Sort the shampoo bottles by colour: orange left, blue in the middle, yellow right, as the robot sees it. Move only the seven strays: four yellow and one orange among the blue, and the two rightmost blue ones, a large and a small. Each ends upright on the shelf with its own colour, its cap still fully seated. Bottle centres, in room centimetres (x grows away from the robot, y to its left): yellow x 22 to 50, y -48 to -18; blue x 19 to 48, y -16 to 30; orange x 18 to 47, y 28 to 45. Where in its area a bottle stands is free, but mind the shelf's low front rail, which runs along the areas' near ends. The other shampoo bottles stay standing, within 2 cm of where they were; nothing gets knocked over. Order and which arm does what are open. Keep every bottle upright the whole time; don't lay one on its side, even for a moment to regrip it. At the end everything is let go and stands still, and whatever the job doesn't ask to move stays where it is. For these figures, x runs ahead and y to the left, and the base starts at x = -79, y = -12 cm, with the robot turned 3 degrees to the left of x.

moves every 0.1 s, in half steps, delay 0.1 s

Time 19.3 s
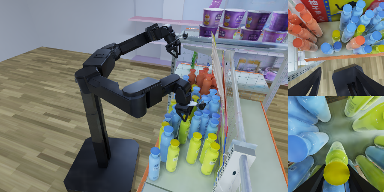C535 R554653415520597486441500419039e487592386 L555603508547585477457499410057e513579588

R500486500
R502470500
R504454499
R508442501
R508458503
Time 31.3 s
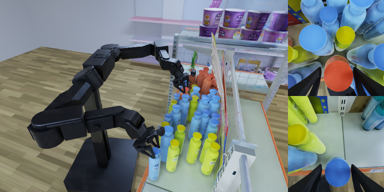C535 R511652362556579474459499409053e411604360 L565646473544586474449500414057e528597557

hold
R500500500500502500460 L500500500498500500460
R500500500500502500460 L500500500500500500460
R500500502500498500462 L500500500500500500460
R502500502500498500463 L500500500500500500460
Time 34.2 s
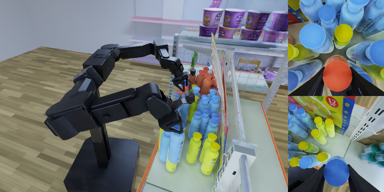C535 R530610357558581505508500400039e426593361 L564644473542587475448501415042e528595557

R513460504499496494490 L516458500495498495490
R513458506499494494490 L516458500495498493490
R515454510499494492490 L516458502495496495490
R513458508499496492490 L516458502495496495490
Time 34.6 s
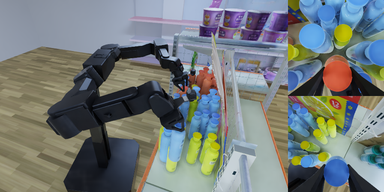C535 R531609357557582506510500401039e428592361 L564644473542587475448501415042e528595557

R509462507499498492490 L516458502495496495490
R509466505499498492490 L514468502497496494490
R507466505499498492490e503484504 L510486503
R506468503499498494490
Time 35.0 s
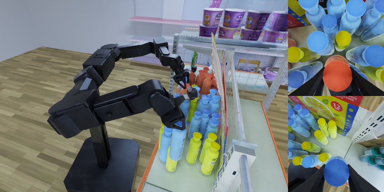C535 R531607358559581507511501401039e429591361 L565639473544586474449500414042e527592557

R506470503
R506484503
R502490502
R500492500
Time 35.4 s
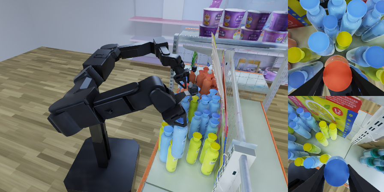C535 R532604358559580507512499401039e429590362 L566639473544586474449500414042e527592557

R500494500
hold
hold
hold
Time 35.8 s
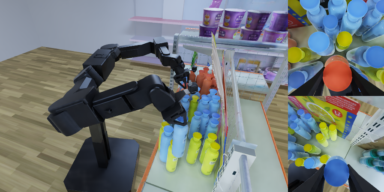C535 R532603358560580507512499401039e429590362 L566639473544586474449500414042e527592557

hold
hold
hold
hold
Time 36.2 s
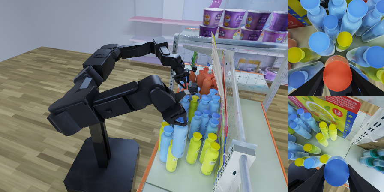C535 R532603358560580507512499401039e429589362 L566639473544586474449500414042e527591558

R506488513500494500490 L494486517500496500490
R511474525500488500490 L488470532500492500490
R516468532500488498490 L485446534500492498490
R514470530500490498490 L478432527498494498490
R508478527500490498490 L478436517498496498490
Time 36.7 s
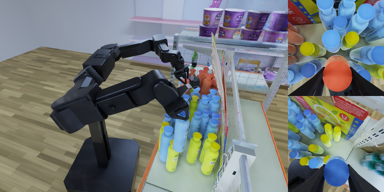C535 R534599364558580512520500402039e432587363 L565631480546586479458501409042e525586560

R508480525500492498490 L481432507498496498490
R508482527500492498490 L484430502500496500490
R510482531500490498490 L490422497500494498490
R507486523500494498490e503478508 L497442496497496496490
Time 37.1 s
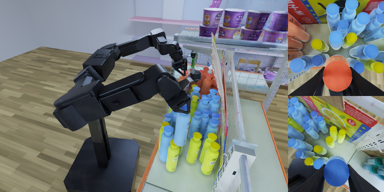C535 R536597368558580515525500403039e434585363 L563619482547586481461501408042e522578562

R505488522500494498490e501478508 L501446494498496498490
R503494524498494500490 L500444500498494502490
R509500533500492502490 L502424500498494498490
R506502527498492502490 L504442497e470448490
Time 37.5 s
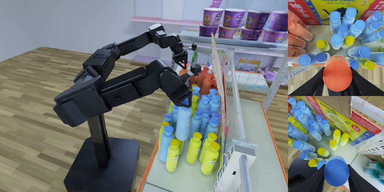C535 R537594372559579518529500404039e435582365 L562608482547587483465500406042e518570561

R507504533498490502490 L512450511500494498490e469452498
R509504539498490502490 L519448524504494499490
R509506539498490502490 L526450525500494498490
R513508549498488502490e516480510 L528454530498494498490
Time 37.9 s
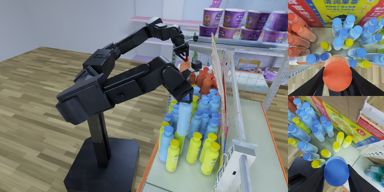C535 R539592378558579521534500406039e437580366 L564596484548586483467500406042e512560561

R515512552498486502490e518478512 L532464540e474472518
R516512554497486505490 L544472553498492498490e475474522
R518508558498486502490 L546466558499490496490
R520516556498488502490 L550474552500492498490
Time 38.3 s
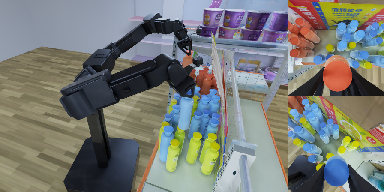C535 R542593386556579525540500408039e441576368 L568590490548586484468500405042e509556563

R520524556498486502490 L551484547500492500490
R520532556499486504490 L556488543498492498490
R522532554499488504490 L560492542498492500490
R522532554501488504490 L564506540498490502490e503500492
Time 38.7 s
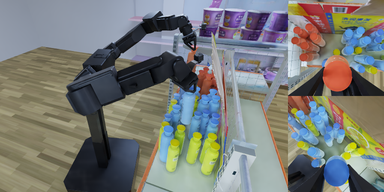C535 R547594397555579529548499412039e446574370 L578585498549586485470501405042e508556564

R523534551501488504490 L565520535498490502490e508504485
R520542546499490504490 L559528534502490502490
R520544544498490502490 L556528525500492500490
R516552540499490504490 L547552520500494502490
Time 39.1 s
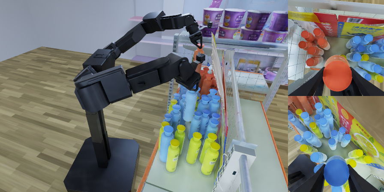C535 R552599406553578533553500415039e452574372 L589586504551585486475499403042e509557563

R513560533499490504490 L541566523503494504490
R508566525499490504490 L532576524503494506490
R505570520499492504490 L530574524501494504490
R502572518499492504490 L522570527
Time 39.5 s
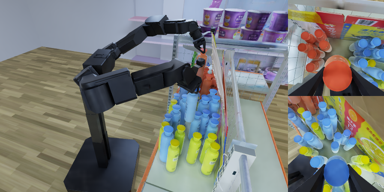C535 R555606410552578535557499418039e455575373 L594596506550585488477500403042e512561563

R498574516499490506490 L516572526502496502490
R497574510499490506490 L505580520
R497574506499492504490 L497586508503502504490
R495574505499494504490e511538488 L493588505503504506490
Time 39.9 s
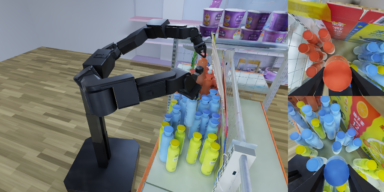C535 R557618412550578538562499421039e459579372 L598607512552585490482499402042e515567567

R491574505499494506490e510540486 L493584507503504506490
R491570507503492504490 L493580507503504504490
R490564499500494502490 L491580509503504504490
R491562495500496502490 L489584510503506504490
